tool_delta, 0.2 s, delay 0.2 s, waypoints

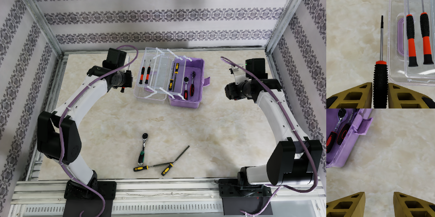R 273 781 526, -14 83 54, 97 -1 26, 28. L -176 781 589, 9 81 58, 99 -3 -12, 13. Camera 965, -2 87 49, 100 2 0

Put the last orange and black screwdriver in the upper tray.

R497497498501500499501 L526525523505497498487
